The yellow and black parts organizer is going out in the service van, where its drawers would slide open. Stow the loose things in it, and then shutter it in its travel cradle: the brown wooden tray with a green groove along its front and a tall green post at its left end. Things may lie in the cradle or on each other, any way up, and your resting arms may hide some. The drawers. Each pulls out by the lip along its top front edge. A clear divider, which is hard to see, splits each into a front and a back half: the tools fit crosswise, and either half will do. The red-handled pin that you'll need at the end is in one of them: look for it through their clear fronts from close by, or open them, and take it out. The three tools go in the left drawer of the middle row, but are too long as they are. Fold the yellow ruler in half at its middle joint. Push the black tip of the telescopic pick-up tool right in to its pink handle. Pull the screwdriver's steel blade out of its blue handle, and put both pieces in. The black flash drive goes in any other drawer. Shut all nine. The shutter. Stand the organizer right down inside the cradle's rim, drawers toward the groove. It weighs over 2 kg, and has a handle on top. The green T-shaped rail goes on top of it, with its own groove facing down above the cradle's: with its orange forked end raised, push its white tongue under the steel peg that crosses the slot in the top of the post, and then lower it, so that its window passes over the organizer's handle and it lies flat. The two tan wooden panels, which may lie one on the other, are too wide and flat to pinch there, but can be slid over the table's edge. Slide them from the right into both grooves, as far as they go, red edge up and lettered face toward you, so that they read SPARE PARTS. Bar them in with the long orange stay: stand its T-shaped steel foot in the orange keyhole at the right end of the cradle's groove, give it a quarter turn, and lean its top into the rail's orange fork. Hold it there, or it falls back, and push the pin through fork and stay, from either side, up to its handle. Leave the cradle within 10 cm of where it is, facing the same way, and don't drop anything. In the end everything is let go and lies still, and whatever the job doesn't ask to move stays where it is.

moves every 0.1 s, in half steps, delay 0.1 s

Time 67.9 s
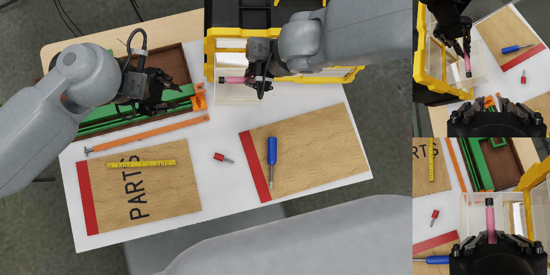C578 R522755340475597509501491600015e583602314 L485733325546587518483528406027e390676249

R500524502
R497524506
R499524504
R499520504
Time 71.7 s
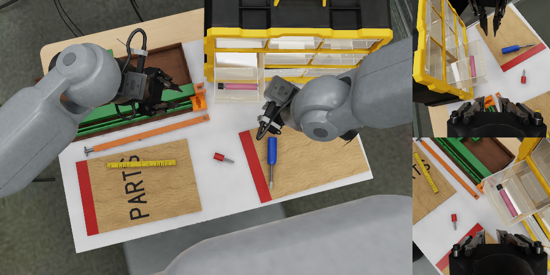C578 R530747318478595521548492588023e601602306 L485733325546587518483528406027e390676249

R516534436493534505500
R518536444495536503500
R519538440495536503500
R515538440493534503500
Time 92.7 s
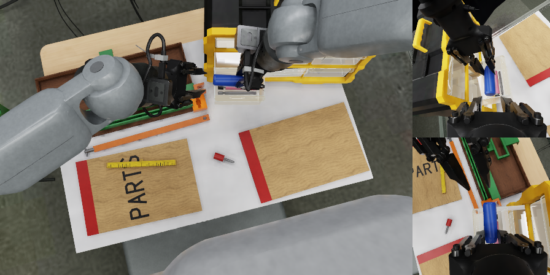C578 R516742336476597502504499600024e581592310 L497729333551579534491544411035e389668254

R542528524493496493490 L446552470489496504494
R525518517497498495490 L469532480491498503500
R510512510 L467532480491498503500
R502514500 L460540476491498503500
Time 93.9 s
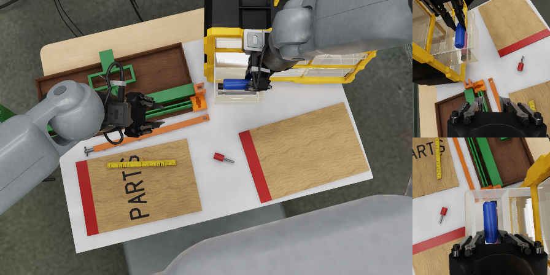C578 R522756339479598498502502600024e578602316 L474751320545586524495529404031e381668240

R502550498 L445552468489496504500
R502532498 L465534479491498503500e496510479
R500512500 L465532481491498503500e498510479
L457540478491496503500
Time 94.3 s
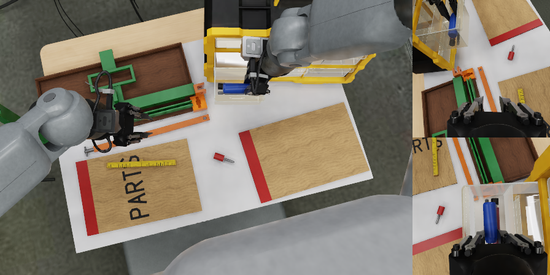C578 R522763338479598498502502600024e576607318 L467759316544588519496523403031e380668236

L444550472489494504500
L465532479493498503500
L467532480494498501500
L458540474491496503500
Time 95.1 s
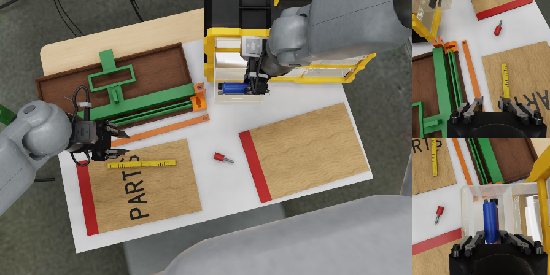C578 R522763339479598498501502600024e576607318 L451773308540591512500513401031e379669231

L446550470489496504500
L465534479491496503500
L471526482493496503500e502510488
L473524483494498501500e502510488
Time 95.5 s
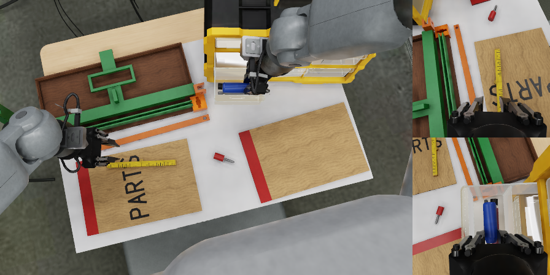C578 R522763339479598498501502600024e576607318 L444781304538592508501508400031e379670229

L473524483
L476518487496498501500
L481516491
L485514491496498501500
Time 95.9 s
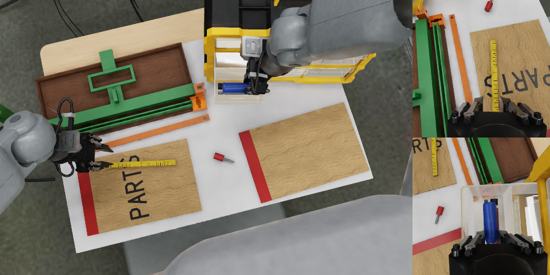C578 R522763339479598498501502600024e576607318 L439784301538592506502505400031e379671228

L488512490
L491510492
L492510490
L490512490496498501500
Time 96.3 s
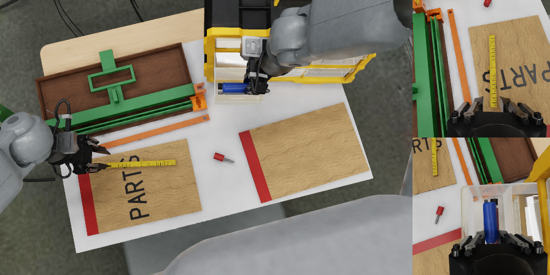C578 R522763339479598498501502600024e576607318 L437786300538593505503504400031e379671228

L489510492
L495506495
L499502496
L501502496
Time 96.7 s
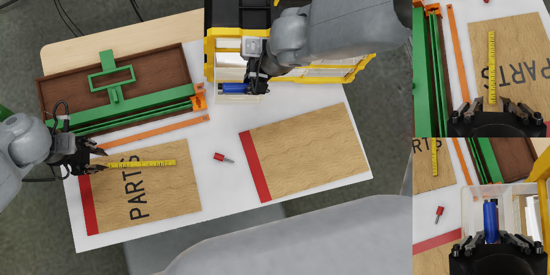C578 R522763339479598498501502600024e576607318 L435788300537593504504503400031e379671228

L501502496
L501502496
L501502496
L501502496
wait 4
R500500500500500500514 L510528500
R500500500500500500509 L520556500
R500500500500500500508 L515548497
L504528499
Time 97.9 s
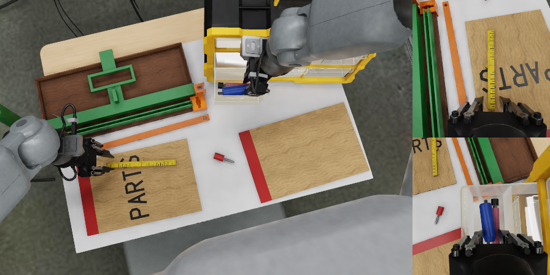C578 R522763339479598498501502600031e576607318 L439794299538593503503502400031e381675230

L501520504
R500470500 L506516503
R500440500 L502512502
R497440504 L499506504
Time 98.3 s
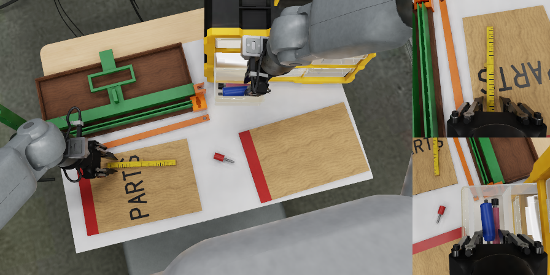C578 R522760338479598498501502600031e576605317 L440798299537593503504502400031e383677231

R499438504 L500502502502500500469
R502432498 L500500502502500500469
R499440504 L500500500500500500480
R488450490508484499491 L498500502500500500487
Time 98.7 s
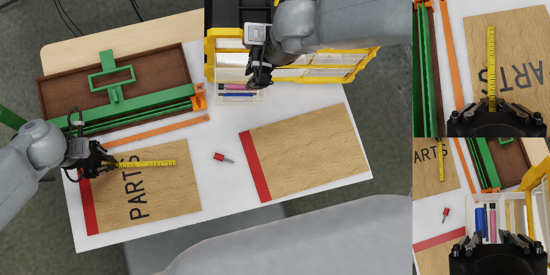C578 R522748339479598498501502600032e579595312 L440799299537593503504502400013e383677231

R479452472513470498491 L498500502500500500487
R470450464514464501494 L498500502502500500487
R472450466516464501500
R477460467514470499500 L498470502
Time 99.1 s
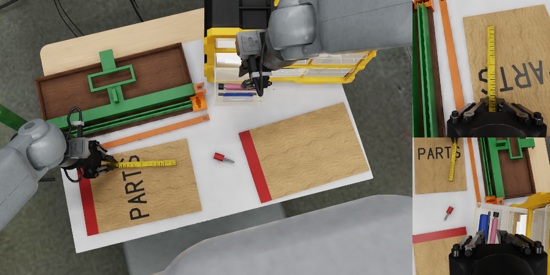C578 R518740335479598502484495599024e579588308 L440799299537593503504502400013e383677231

R479468472513474498500 L498440502
R480474476510476500500 L499426508
R477476471512472500500 L527450495496490489490
R474480467516466501500 L553474477487480479490e500512476
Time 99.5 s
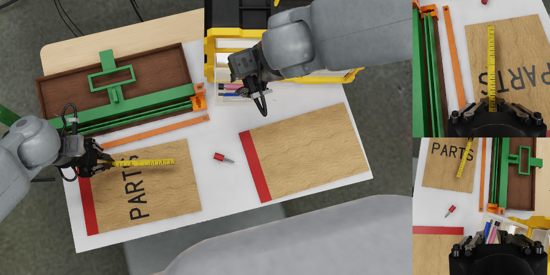C578 R513733329479597508462484591024e576581304 L440789299539592504505502400013e380674228

R471484460516464499500 L559486466484478477490e505520472
R475488461514464499500 L556482470484476477490
R472490462514464499500 L551478475484476479490
R474490463516464499500 L549476476485476479490
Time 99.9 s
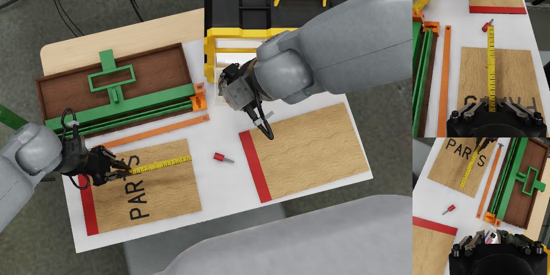C578 R507730323476596514440474576024e571577302 L453785292553584500521487403013e381676223

R475494461516464499500 L548474480486476477490
R475496461514464499500 L546472480484476477490
R475506461514464499500e484512511 L542470483482478478490
R474514463516464499500e486524522 L539468485482478478490
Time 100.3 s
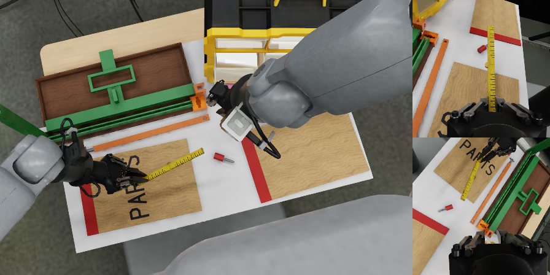C578 R502728317472594519423466554024e564575301 L463780287567574501534471410013e381678219

R471524456512466500500 L539466487482478478490
R474530455513466498500 L537466488481478480490
R477534457515464497500e460540531 L534462492483478481490e504510468
R478536453515464497500e463546534 L530460493482478478490e504510468
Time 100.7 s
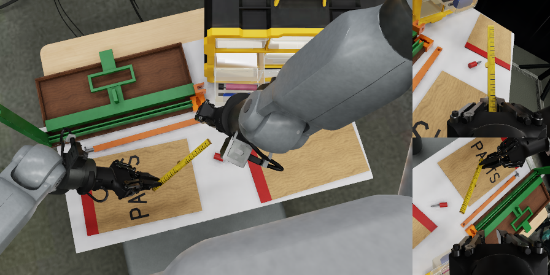C578 R495732311467592523412461528024e558580305 L472773284578562503541453422013e381679215

R486524465504480499500 L527460495482478478490
R498512479498494500500 L525460496482478478490
Re521512508 L523458498480478478490
Re526514511 L518460499479480480490
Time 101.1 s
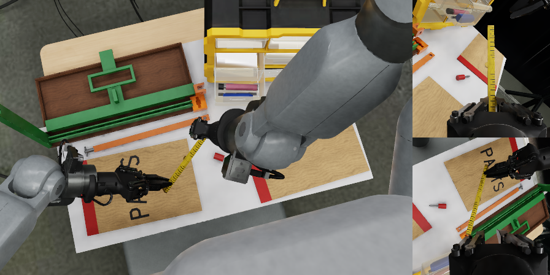C578 R493736306465591523409461515024e554585309 L478765283586551508543437435013e382681210

L508478501490488490490
L506480501492490490490
L508472503488488486490
Re517510505 L508474503488488488490
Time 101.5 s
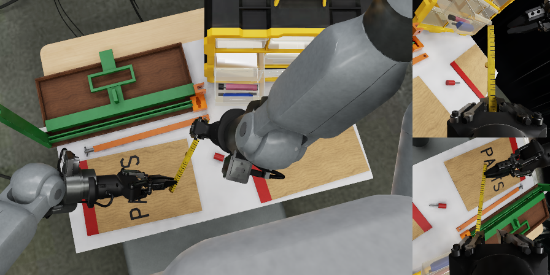C578 R493736306465591523409461515024e558587310 L482758283591540513541425449013e382681206

Re521510506 L502486502493494493490
L500488502495494495490e493488505
L501486504493492495490e491486504
L502486500493496495490
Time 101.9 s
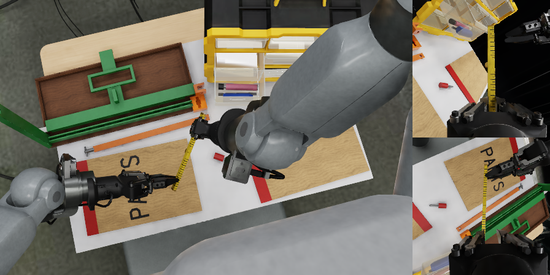C578 R493736306465591523409461515024e560588311 L483755283592535517539419456013e382680205

L502486502495496493490
L499486504495494493490
L500488502493494495490
Re511506504 L500490502494496497490
